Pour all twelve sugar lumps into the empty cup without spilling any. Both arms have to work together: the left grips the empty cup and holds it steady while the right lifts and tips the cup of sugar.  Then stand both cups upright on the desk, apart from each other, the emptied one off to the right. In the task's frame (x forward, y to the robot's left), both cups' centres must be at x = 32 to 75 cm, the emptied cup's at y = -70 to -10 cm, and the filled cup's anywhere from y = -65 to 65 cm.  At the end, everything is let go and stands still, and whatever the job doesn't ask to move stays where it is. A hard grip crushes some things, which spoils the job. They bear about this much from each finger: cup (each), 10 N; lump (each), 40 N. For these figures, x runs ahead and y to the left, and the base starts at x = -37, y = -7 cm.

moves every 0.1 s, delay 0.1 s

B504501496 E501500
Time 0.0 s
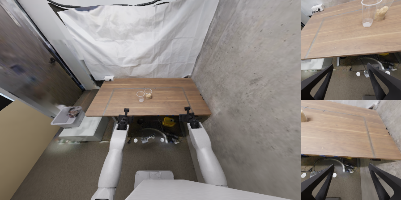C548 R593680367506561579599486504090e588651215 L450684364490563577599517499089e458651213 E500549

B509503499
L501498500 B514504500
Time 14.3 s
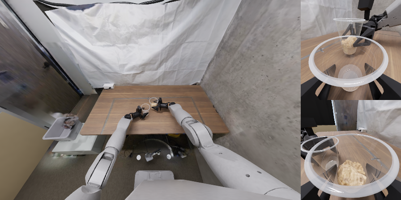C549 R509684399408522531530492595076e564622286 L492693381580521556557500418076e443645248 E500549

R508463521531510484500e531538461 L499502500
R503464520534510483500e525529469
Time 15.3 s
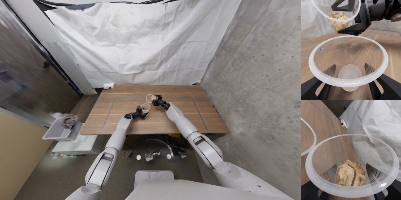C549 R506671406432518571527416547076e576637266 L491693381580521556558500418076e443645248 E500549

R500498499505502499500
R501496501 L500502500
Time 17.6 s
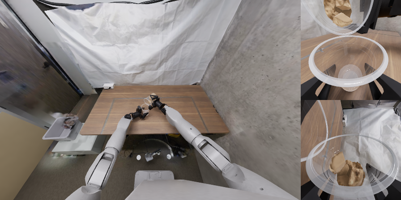C549 R502663400435508576491400503076e585638263 L491693380580521556558500418076e443645248 E500549

R499495500506501495500
R499496500505501496500
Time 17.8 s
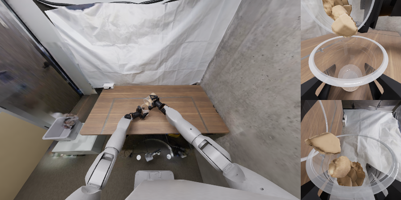C549 R502662400436507576488401498076e586638263 L491693380580521556558500418076e443645248 E500549

R499498499505500496500
R499498499505500496500
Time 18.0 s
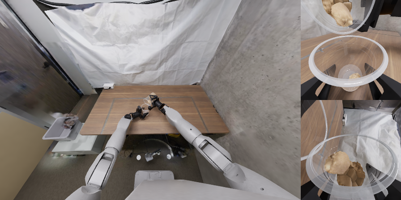C549 R501661399436506576485401495076e586638263 L491693380580521556558500418076e443645248 E500549

R500498500504501496500
R500498500504501496500
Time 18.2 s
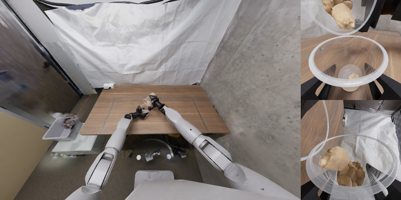C549 R501661399436505577483402492076e587637263 L491693380580521556558500418076e443645248 E500549

R498498500504500497500
R499498500505500497500
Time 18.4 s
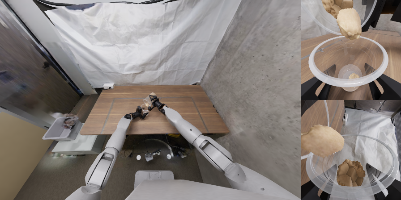C549 R500661399436505577481402490076e587637263 L491693380580521556558500418076e443645248 E500549

R499498499505501496500
R500499499504501496500
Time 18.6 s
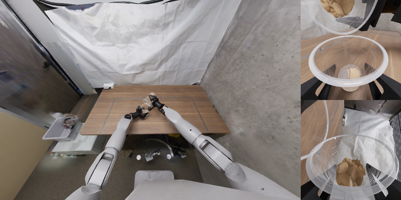C549 R500660398436503577478403486076e588637264 L491693380580521556558500418076e443645248 E500549

R499499499505501496500
R498499499505501495500
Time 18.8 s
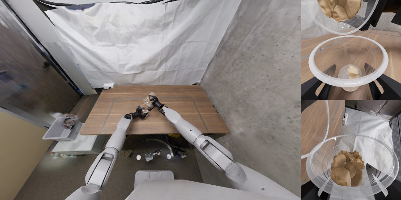C549 R500659398436503577476404483076e588637263 L491693380580521556558500418076e443645248 E500549

R498498498505501494500
R498497498505501494500
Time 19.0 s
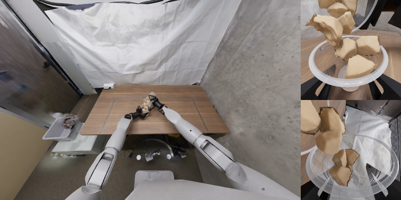C549 R500658398437502578473406480076e589637264 L491694380580521556558500418076e443645248 E500549

R500500499503501496500
R501503500
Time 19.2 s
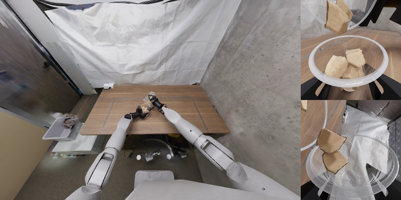C549 R499656398437501578471407477076e589637264 L491694380580521556558500418076e443645248 E500549

R502505501
R502506501
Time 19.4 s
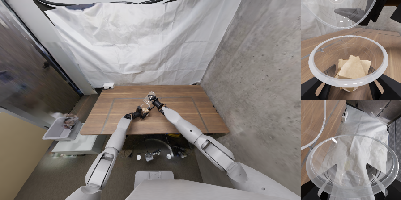C549 R499656398437501578470407477076e590637264 L491694380580521556558500418076e443645248 E500549

R501506501
R501506501
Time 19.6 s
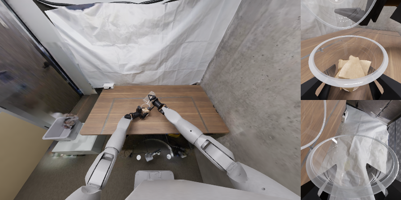C549 R499656398437501578470407477076e590637264 L491694380580521556558500418076e443645248 E500549

R501504500
R501503500
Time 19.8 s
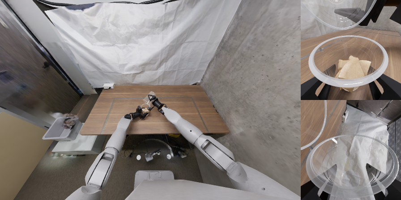C549 R499656398437501578470407477076e590637264 L491694380580521556558500418076e443645248 E500549

R500503500
R501503500
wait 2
R500502500
R500502500
hold
R502501501496500505500
R504501503492501509500
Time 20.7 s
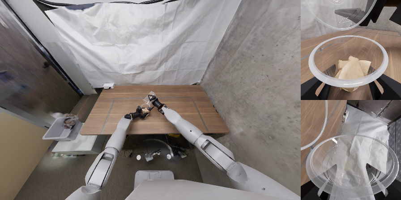C549 R500656398438501578471407478076e590637264 L491694380580521556558500418076e443645248 E500549

R507504503485503516500
R511505504482504521500
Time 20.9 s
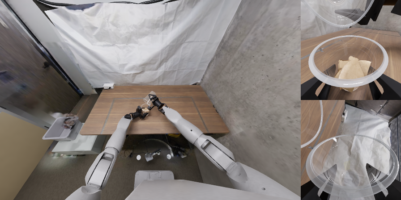C549 R503655400440502580480403487076e589637263 L491694380580521556558500418076e443645248 E500549

R515512499478503525500
R521515497476504527500
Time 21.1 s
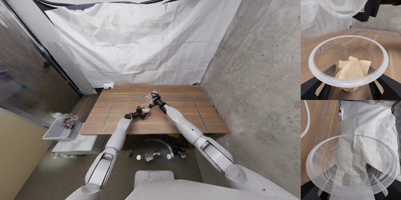C549 R507656402442504581497400503076e587639261 L491694380580521556558500418076e443645248 E500549

R526518495476504528500
R531518496476504528500
